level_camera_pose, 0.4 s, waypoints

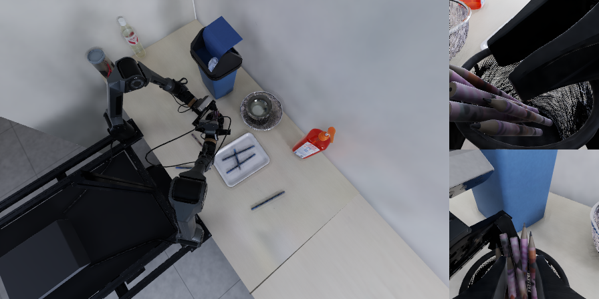R -45 797 368, 14 29 95, 99 0 -14, 25. L -56 844 372, 72 41 -56, -61 0 -79, 86. Camera 911, 0 97 26, 100 0 0
R489699342514529595599500486025 L486711343572541444439500421086

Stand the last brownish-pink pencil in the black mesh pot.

R488698340514533593598509482026 L486711343572541444439500421070
